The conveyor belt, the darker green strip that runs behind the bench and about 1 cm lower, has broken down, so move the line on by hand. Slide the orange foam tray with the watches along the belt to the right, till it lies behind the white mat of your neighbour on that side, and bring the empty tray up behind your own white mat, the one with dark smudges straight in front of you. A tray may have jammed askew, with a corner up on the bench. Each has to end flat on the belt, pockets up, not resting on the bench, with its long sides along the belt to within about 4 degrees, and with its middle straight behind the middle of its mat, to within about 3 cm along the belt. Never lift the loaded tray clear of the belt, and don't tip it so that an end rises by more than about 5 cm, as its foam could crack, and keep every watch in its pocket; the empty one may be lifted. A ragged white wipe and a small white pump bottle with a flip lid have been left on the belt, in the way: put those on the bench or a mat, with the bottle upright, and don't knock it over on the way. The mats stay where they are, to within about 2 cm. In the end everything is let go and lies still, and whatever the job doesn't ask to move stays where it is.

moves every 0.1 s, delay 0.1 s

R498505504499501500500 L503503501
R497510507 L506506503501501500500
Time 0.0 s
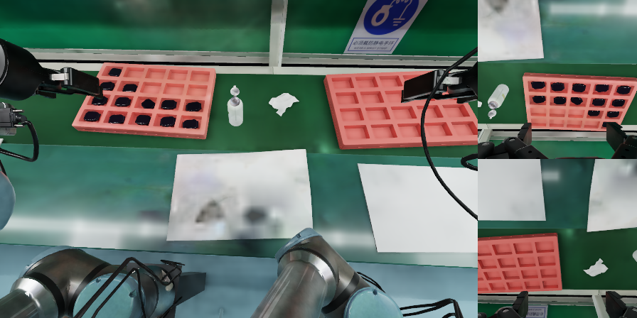C564 R584580320505588548400503505087 L423583328503588548400501503088

R492526518497505500500 L514514507502503500500
R487540528495507501500 L522521511503504500500
R481558540493511501500 L534532517505507500500
R476571549492513502500 L543542521506508500500
R472581556491515502500 L552550525507510500500
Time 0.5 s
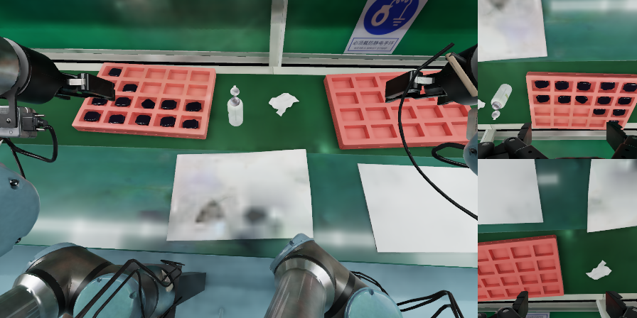C564 R582588326507589544401502511087 L428588331504587549400501506088

R469586559491516503500 L557555528508511499500
R468589561490516503500 L561558529508511499500
R467590562490516503500 L562560530509512499500
R467591562490516503500 L563561530509512499500
R467592562490516503500 L563561530509512499500
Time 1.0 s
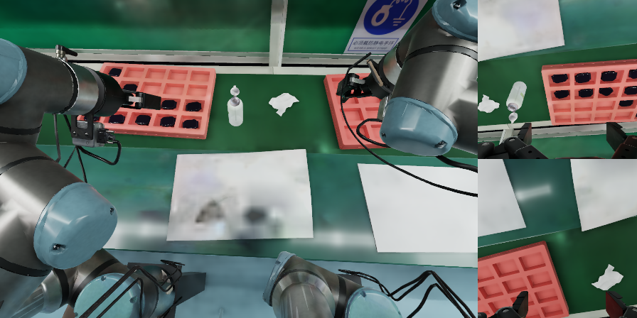C564 R574613344510594534404501526087 L445604339511582556402501517088

R466591563490517504500 L563562529509512499500
R466588565490517504500 L563562529508512498500
R465584568490518505500 L563562529508512498500
R464580571490519506500 L563562529508512498500
R462574575490521506500 L561562531508511498500
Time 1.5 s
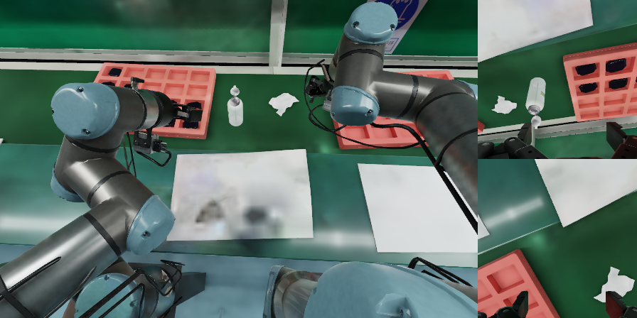C564 R564640363511597521410500543087 L464622349519577561404501529088

R461569578489522507500 L559563534507511498500
R459562581489523507500 L553564538506509498500
R458557583489524508500 L548564541505507498500
R459549579490523508500 L538559541503505499500
R461543574491522508500 L531553539502503499500
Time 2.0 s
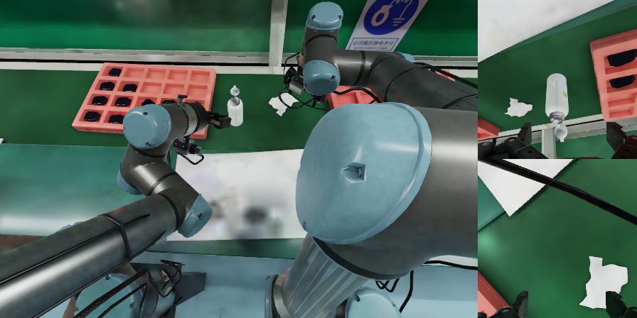C564 R553659387507599509422500562087 L482641359527572564408500539088

R469534559492517507500 L521541532
R476526545494513506500 L515531526
R484517529496508504500 L509520517
R490510517498505502500 L505512510
R494505509499503501500 L503506506
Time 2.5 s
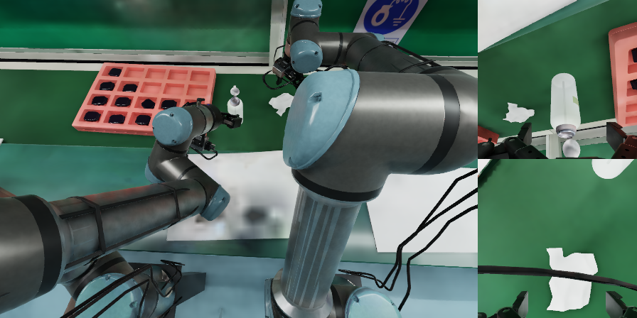C564 R545669403501600501433500575087 L488652368529571564409500541088

R497503504 L501503503
R498501502 L501501502
hold
hold
hold
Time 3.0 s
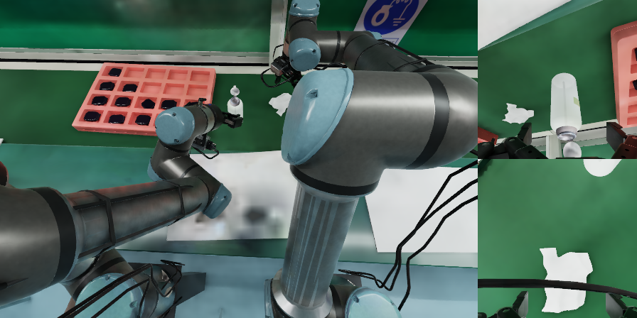C564 R544670405500600500435500576087 L489654369529571564409500541088

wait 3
R502506502 L501504503
R504511504 L502508507
R509525509 L507520518
R513537514 L511531527
R514541514 L515540535
R513540513 L517545540
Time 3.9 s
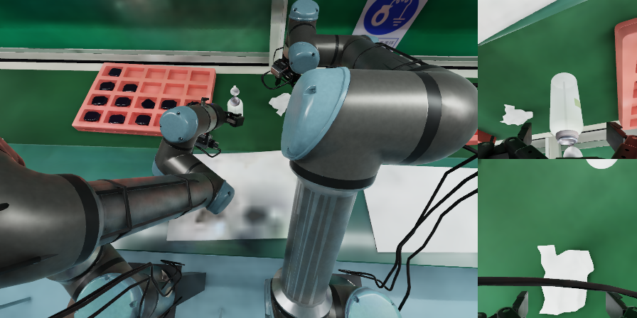C564 R545675407500600500435500576087 L490657373529571564409500541088

R510535509 L516542537
R507531506 L514537533
R505526504 L511529526
R503523502 L508524521
R502517500 L505516514
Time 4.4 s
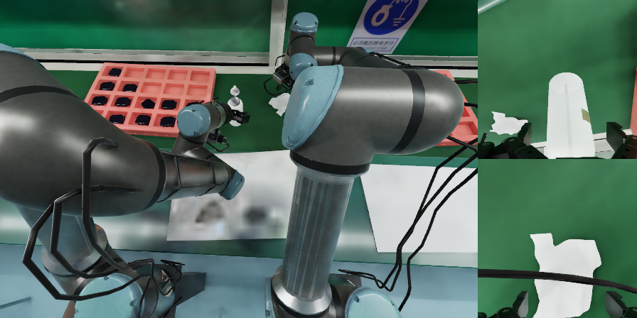C564 R547685410500600500435500576087 L495669383529571564409500541088

R501512499 L503510509
R501507499500500500492 L502506505500500500492
R501504499500500500492 L501503502500500500492
R501502499500500500492 L501501501500500500492
hold
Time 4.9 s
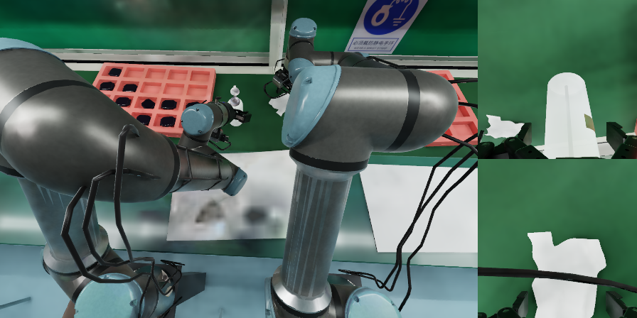C564 R548689410500600500435500576085 L496672386529571564409500541084

hold
hold
hold
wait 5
R500498501 L500500499500500500489
R500498501 L500500500500500500489
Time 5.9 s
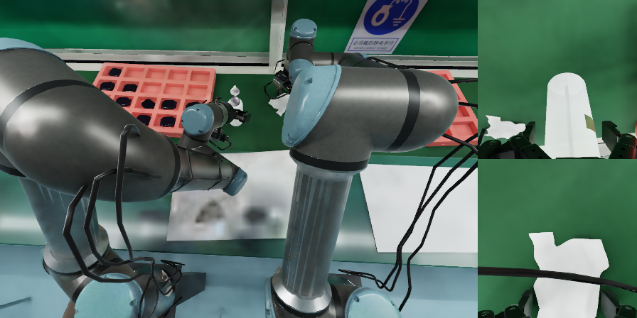C564 R548689409500600500435500576079 L496672386529571564409500541080

R500496501500500500493 L500500500500500500479
R500496501500500500493 L500500500500500500479
R500495501500500500489 L500500500500500500478
R500495500500500500489 L500500500500500500479
R500495500500500500487 L500500500500500500460
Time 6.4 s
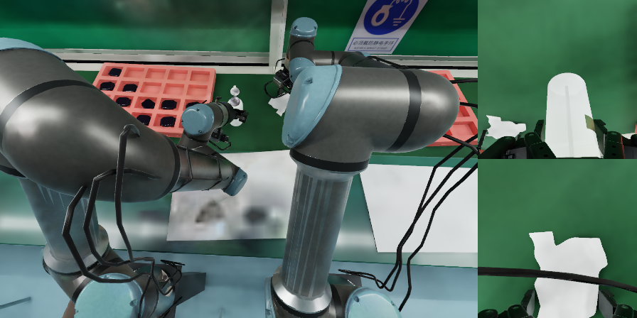C564 R548688409500600500435500576074 L496672386529571564409500541059

R500496500500500500489 L500500500500500500460
R500497500500500500481 L500500500500500500460
R500497500500500500483 L500500500500500500460
R500498500500500500474 L500500500500500500460
R500500499500500500477
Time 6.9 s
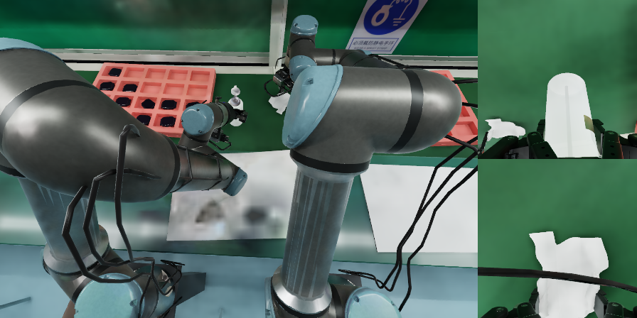C564 R548686410500600500435500576061 L496672386529571564409500541056

R500501499499500500469
R500502499499500500472
R500503499499500500463 L500498500
R500503499499500500464 L500497500
R499502499500500500460 L500495500
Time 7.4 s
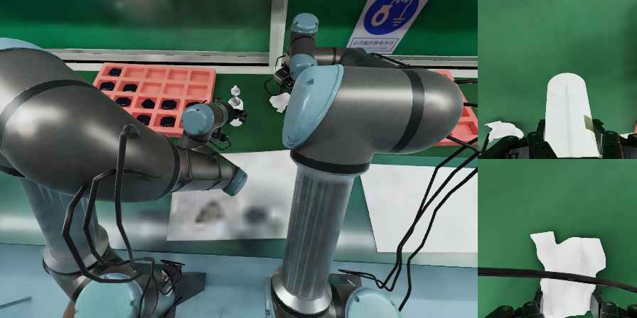C564 R548685410500600500435500576054 L496672386529571564409500541056

R499502499500500500460 L500493500
R500495496500500500460 L500490500
R499492496500500500460 L500487500
R499489496499500500460 L500484500
R499486496499500500474 L500482500
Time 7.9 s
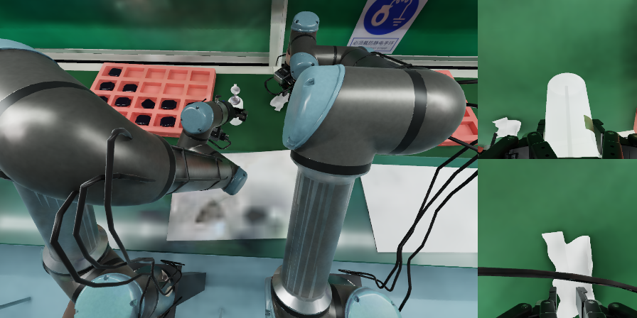C564 R548683410500600500435500576019 L496670386529571564409500541056

R500488498499500500487 L500486500
R500491499500500500489 L500489501
R500495500500500500492 L500493501
R500498500500500500492 L501496501
R500500500500500500492 L501497501
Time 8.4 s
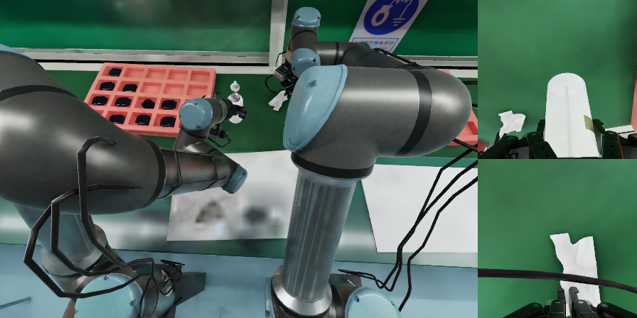C564 R548680409500600500435500576008 L496667386529571564409500541056

L501498501
hold
hold
hold
hold
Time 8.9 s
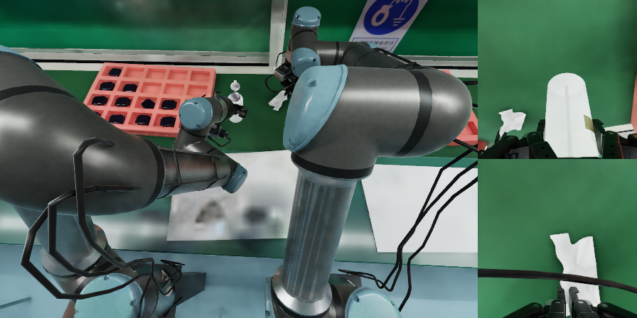C564 R548680409500600500435500576008 L496666386529571564409500541056

R501496497 L498497495
R503491493 L495495489
R507476483 L489487473500501500490
R510463473 L482481459
R517450456500502500492 L472480440500506500490
R523442443500504500492 L463481426500511500490
R530448428500508500492 L454487419500517500490
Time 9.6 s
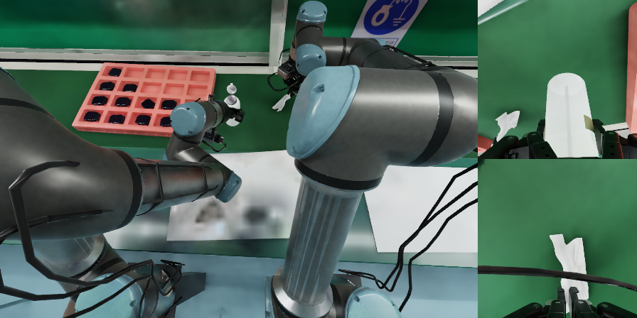C564 R550672403500600500435500576008 L492661377530571564409500542056

R536457418500512500492 L447492416500521500490
R539470410499517500492 L437497419500524500490
R542481407500520500492 L431499423500526500490
R543489405500522500492 L423501432500527500490
R543493404500523500492 L417502440501528500490
